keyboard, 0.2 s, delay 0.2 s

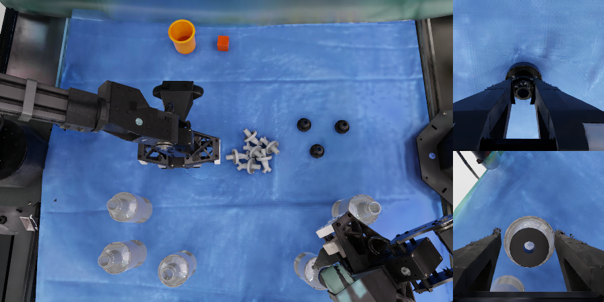R 135 523 -75, -46 84 -29, -52 1 85, 42. L -110 659 143, -1 100 0, 100 1 0, 13. Camera 680, -3 97 24, 100 4 0

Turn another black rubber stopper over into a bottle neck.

R> a2 r18 w10 k3 e1 j5 z2 L> d1 r11 x13
